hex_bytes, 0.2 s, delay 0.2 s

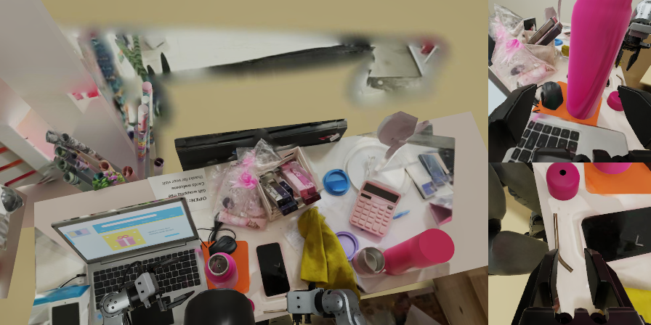R 113 1072 47, -64 77 2, 1 -2 100, 26. L -155 974 103, 90 16 40, 41 -4 -91, 82. Camera 1123, -1 92 39, 100 1 0

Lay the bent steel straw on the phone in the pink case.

7FA7E18308327FB7D0B098038198287CA81A805000
